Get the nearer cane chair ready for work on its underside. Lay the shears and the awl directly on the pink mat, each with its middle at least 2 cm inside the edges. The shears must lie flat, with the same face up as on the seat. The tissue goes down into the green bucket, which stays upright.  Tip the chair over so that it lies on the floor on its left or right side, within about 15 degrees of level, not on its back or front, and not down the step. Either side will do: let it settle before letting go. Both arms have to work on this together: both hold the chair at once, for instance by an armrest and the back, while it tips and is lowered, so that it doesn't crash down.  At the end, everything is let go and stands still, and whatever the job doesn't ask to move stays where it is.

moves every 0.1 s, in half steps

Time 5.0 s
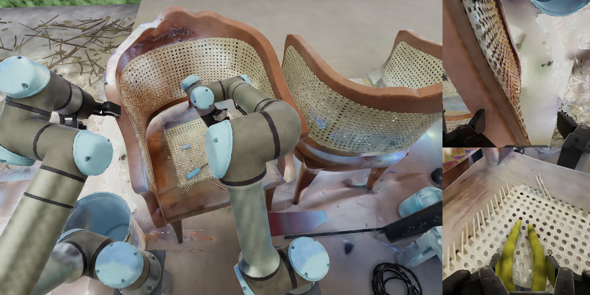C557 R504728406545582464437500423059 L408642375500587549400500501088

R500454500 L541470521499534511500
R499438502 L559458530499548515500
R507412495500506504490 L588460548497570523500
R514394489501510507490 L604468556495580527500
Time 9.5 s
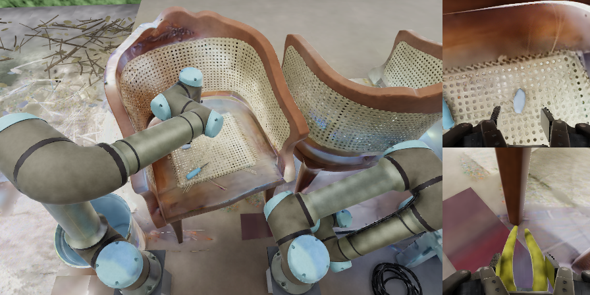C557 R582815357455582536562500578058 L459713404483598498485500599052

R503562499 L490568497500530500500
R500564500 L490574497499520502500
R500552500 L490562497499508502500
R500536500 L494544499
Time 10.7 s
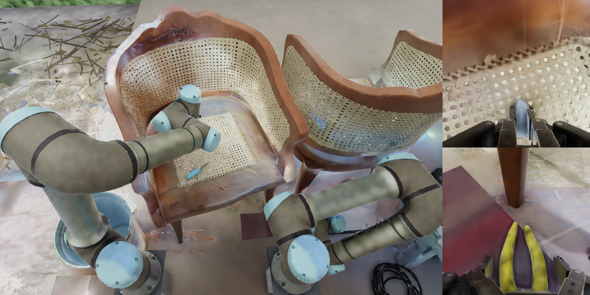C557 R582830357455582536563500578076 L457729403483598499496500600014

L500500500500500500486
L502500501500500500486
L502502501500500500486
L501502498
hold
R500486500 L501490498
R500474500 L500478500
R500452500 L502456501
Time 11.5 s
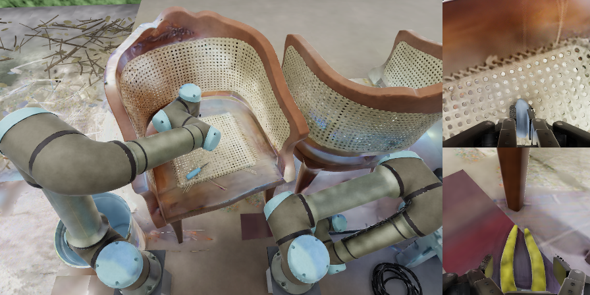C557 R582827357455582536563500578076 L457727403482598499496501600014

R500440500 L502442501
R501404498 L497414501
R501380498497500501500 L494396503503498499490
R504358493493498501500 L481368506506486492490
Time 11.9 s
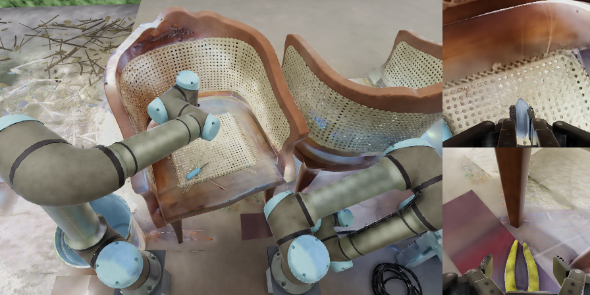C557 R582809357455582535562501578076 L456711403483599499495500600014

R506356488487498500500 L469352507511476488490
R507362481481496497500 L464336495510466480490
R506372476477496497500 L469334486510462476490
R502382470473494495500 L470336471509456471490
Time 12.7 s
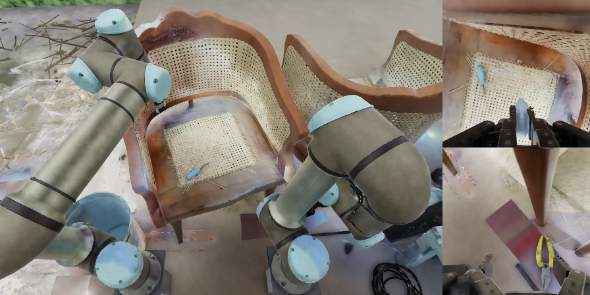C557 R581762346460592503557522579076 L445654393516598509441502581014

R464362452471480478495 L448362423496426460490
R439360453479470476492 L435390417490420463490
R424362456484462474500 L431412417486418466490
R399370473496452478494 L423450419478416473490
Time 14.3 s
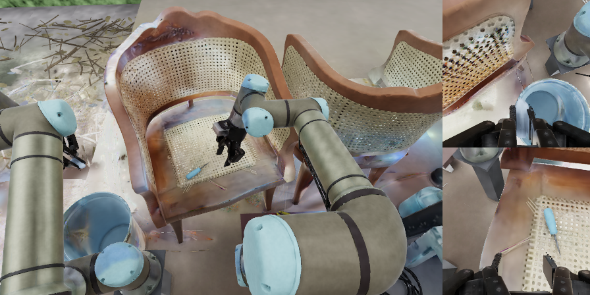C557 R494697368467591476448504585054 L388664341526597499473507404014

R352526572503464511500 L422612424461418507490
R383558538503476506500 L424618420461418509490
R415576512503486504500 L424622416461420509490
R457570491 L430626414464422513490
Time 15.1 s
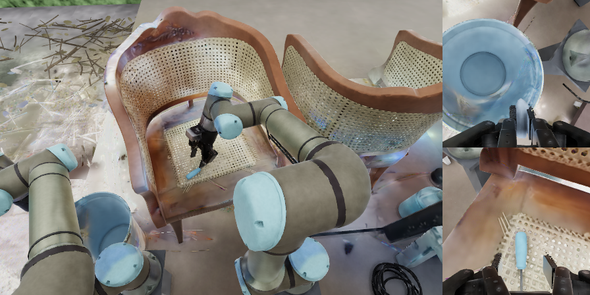C557 R473711374467591473436500577054 L365706313521596480559471425014

L483598471492478507490
L496566491497494501490
L498546495
L498520499
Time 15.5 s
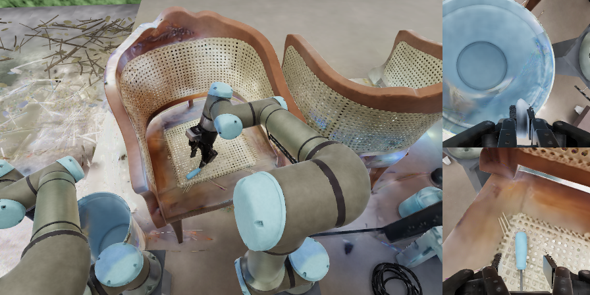C557 R473711374467591473436500577054 L362721309521595478567470432014

L501510498
hold
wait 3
R496510500 L496512503
R495520497 L491522504500498500490
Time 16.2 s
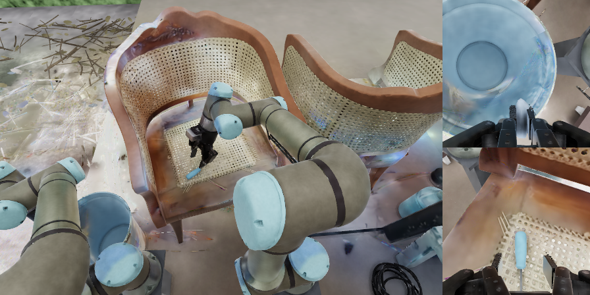C557 R472712374467591473436500577054 L362722309521595479567470432014

R487546491 L486556506
R481562485 L485582508499496502490
R477564484 L491618504
R481552484 L498632499
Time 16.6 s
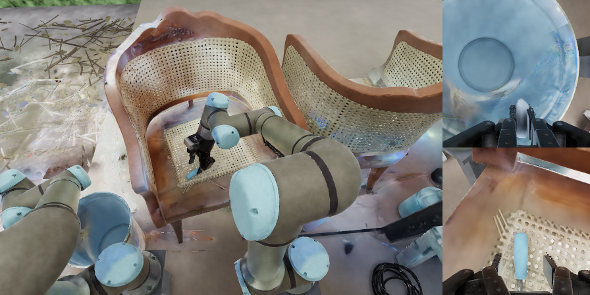C557 R470721372467591473436500577054 L360735311520596479569471433014

R485536485 L502644496
R488530489 L501644498
R490524493 L500644500
R490522493 L501644498
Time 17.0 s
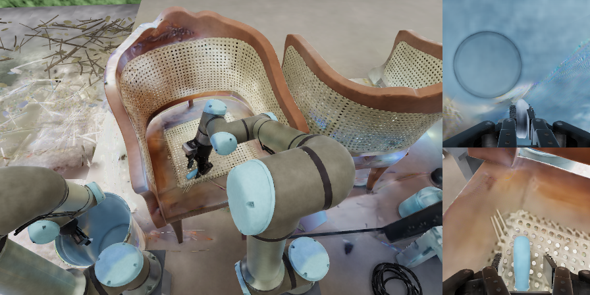C557 R468727370467591473436500577054 L360765311520596479569471433014

R494512495498500499460 L501644498
R497504496498500499460 L501646498
R500498500500500500460 L501644498
R500496500500500500462 L501646498
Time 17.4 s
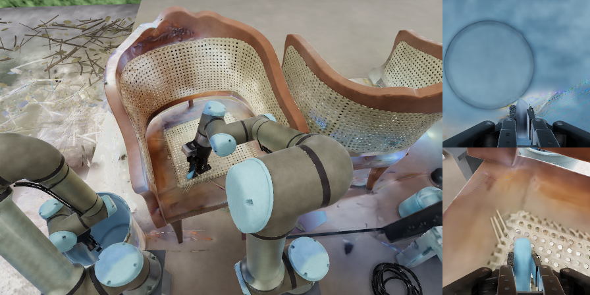C557 R467728369468591473436500577023 L360788310520596479569471433014

R499496502500500500476 L501638498
R500498500500500500478 L501634498
R499498502502500501478 L500604500
R500500500502500501478 L500582500
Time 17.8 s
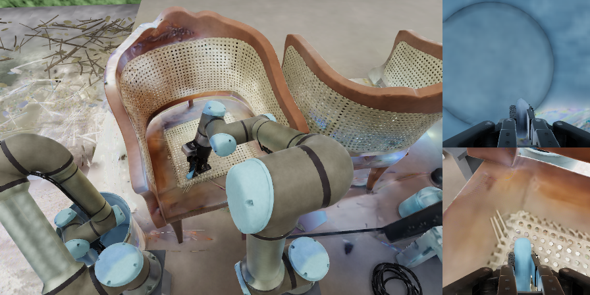C557 R467728370468591473436500577022 L360813310520596479569471433014

R500498500 L500550500
L500538500
L500528500
L500528500
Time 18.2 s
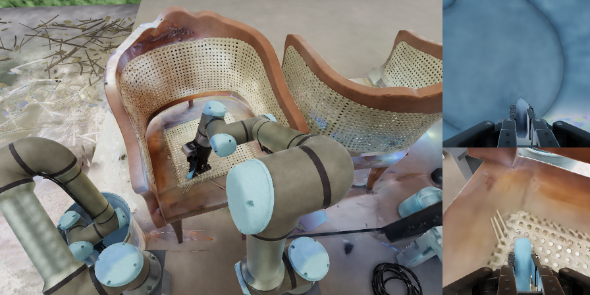C557 R467728369467591473436500577022 L360819310520596479569471433014

L500516500500500500528
L500506500500500500528
L500498500500500500528
L500496500500500500518
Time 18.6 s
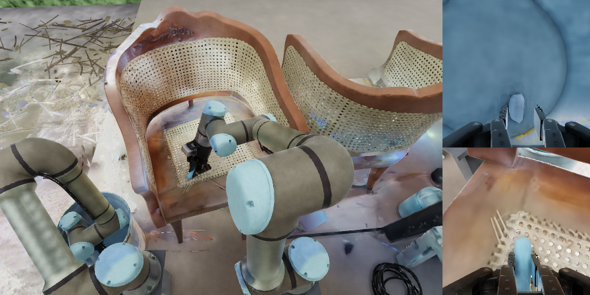C557 R467728370467591473436500577022 L360821310520596479569471433039

L500498500500500500506
hold
hold
hold
R500490500 L500486500
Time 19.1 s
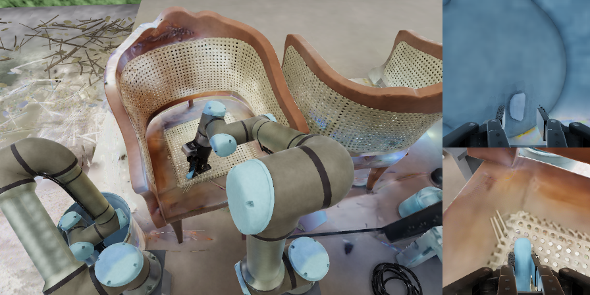C557 R467728370467591473436500577022 L360821310520596479569471433042

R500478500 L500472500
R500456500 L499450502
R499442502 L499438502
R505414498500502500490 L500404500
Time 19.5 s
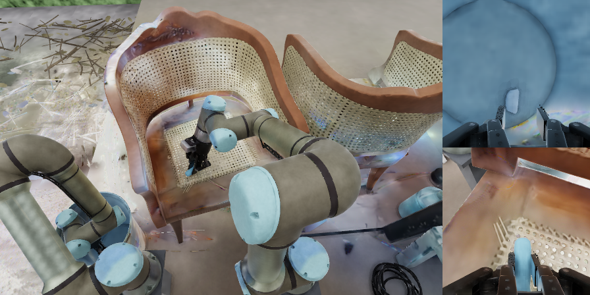C557 R467720369467591473436500577022 L360812310521595479568470433042

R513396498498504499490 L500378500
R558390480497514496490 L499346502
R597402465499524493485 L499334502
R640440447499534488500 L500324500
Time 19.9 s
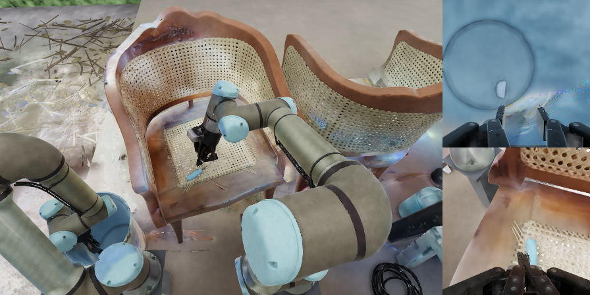C557 R479701365467591476444502583000 L360784310521595478568470433042

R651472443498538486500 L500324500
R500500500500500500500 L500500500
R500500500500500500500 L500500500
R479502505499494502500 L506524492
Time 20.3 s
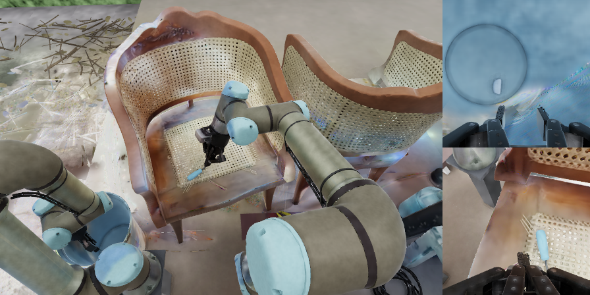C557 R484700364468592477448503585000 L360779310521595478568470434042

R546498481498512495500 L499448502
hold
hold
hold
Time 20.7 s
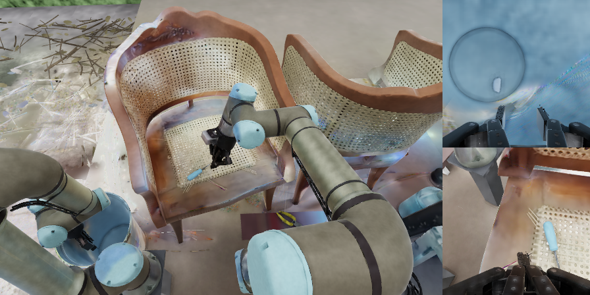C557 R489699361468592478452504588000 L360772310520596479569471433042

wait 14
R492500503503496495500 L500488500
R484498505506494489500 L499474502
R457492509515486476514 L499454502
R438488511521482464505 L499442502
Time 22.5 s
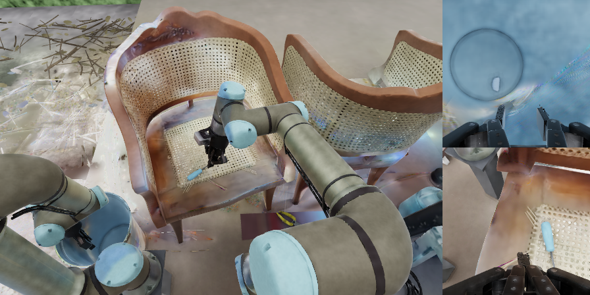C557 R485698362479596482448504585006 L360767310520596479569470433042

R404494516537478450528 L500412500
R388502521548478442517 L500388500
R410540521544484455540 L498356504
R447572520530490473534 L498342504
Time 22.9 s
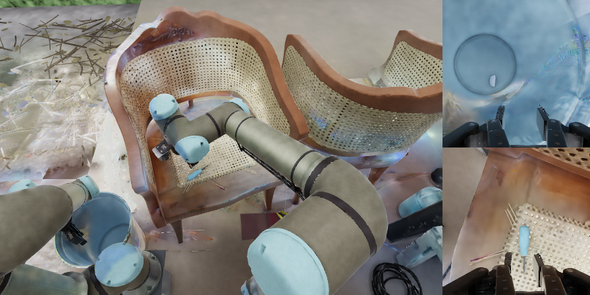C557 R468702366510599507439501579035 L360746310521595479568470433042

R489578512512498490523 L498330504
R497556505505498496511 L500330504
R505526503 L502334522508514502509
R504512500 L507338538516526504509
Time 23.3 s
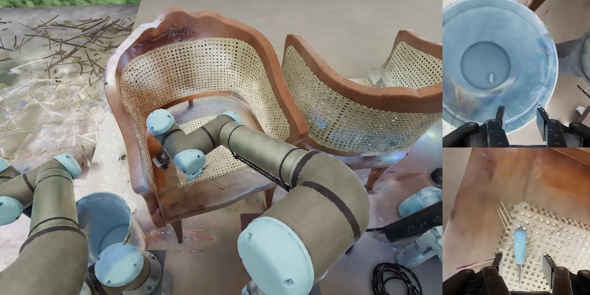C557 R467711367513599511438499578052 L360715312519596480566473430046

L514350568528546508516
L519358589534558509507
L524382614537572510513
L527396622536578512507
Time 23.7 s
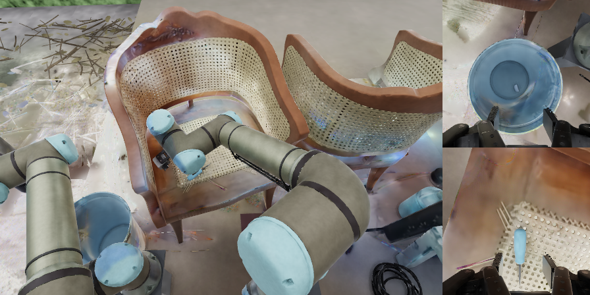C557 R467711367513599511438499578052 L363693326510599494541490409058

L529418630536580517513
L531426631535582518507
L537438632534582522513
L539440633533582524507
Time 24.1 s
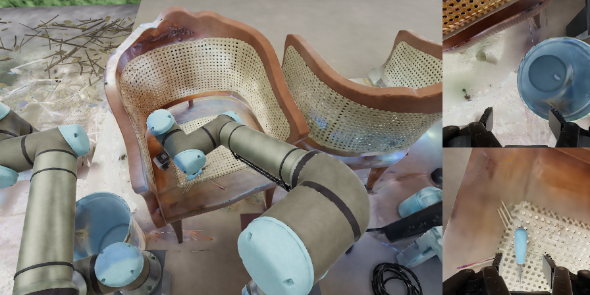C557 R467711367513599511438500578052 L370677353500599516483516403074

L544444633531578527509
L544444631532576530500
L544454615527566530500
L539460599522556527500
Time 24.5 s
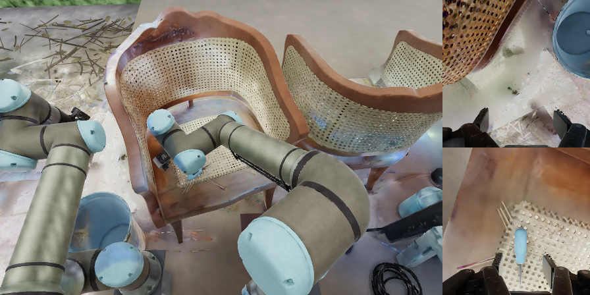C557 R467711367513599511438500578052 L378668376494593536438525425080

L528476564513536518500
L520482544509524514500
L509492518506510505500
L504498509503504504500
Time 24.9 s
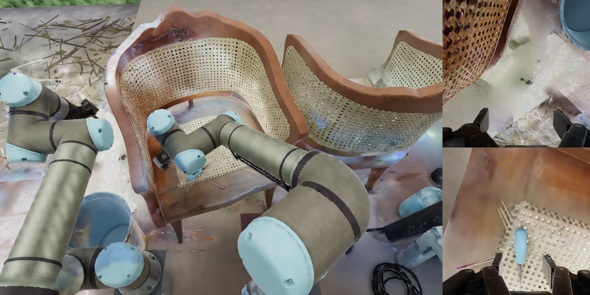C557 R467711367513599511438500578052 L381665383493590542427524437080

hold
hold
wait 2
R501510503
R501522503
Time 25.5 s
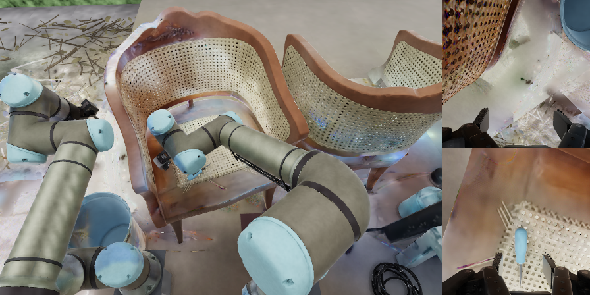C557 R467711367513599511438500578052 L381665383493590543427524436080

R503548506
R508568506
R510570507
R508558506
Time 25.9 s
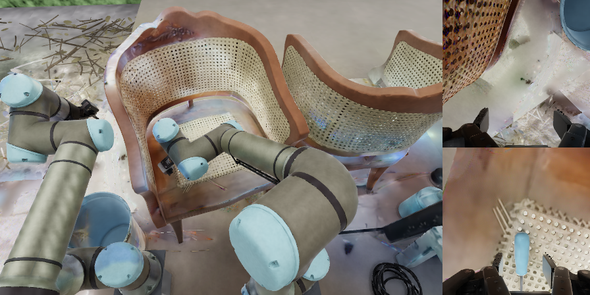C557 R469722368513599511438499578052 L381665383493590543427524436080

R504542505
R504534505
R503528504
R503526504
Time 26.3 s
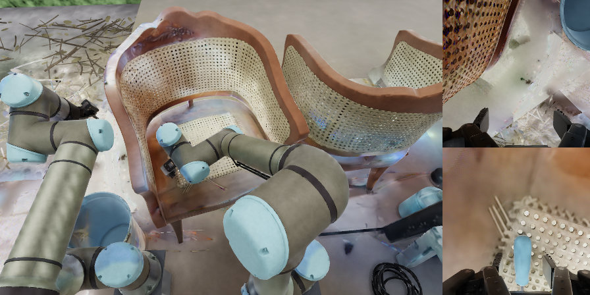C557 R469727369513599511438500578052 L381665383493590543427524436080

R502516501500498500460
R500504500500498500460
R500498500500498500460
R497496501500500500463
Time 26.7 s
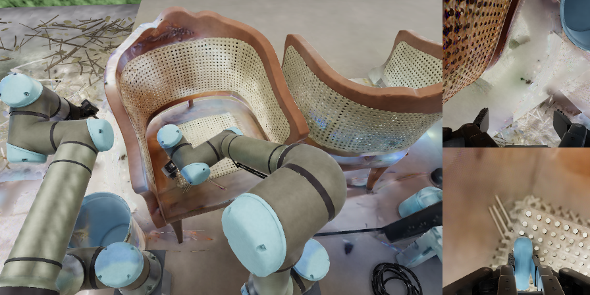C557 R470729369513599511437500578021 L381665383493590543427524436080

R497496501500500500478
R497498501500500500480
R497498501500500500480
R497498501500500500480
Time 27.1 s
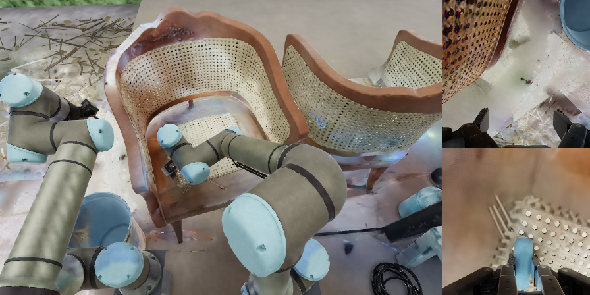C557 R470729369513599511437500578020 L381665383493590543427524436080

hold
hold
hold
R500490500 L500488500501502503500
R500478500 L499474502504506505500
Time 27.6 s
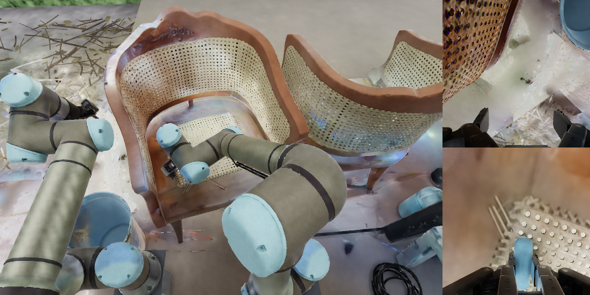C557 R469728369513599511437500578020 L381664383492590543426524437080

R500456500 L501438503511512513500
R499440502 L502412501516514517500
R505412498499504502490 L513370505523522525500
R509394496499510502490 L521352507527530530500
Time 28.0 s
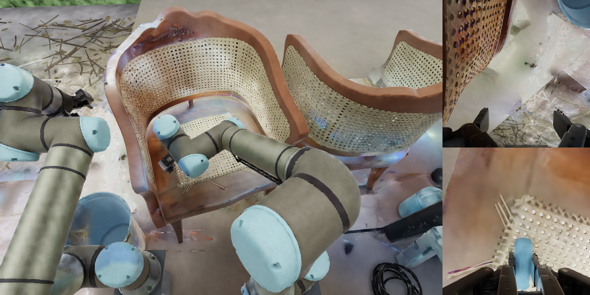C557 R469719369514599510437500578020 L382650384488585551419521445080

R538396475496540507490 L553350523530544534500
R562412458493568510490 L577362538527554534500
R582450446489590512490 L605404566524560533500
R582478446488590510490 L612436583520560531500
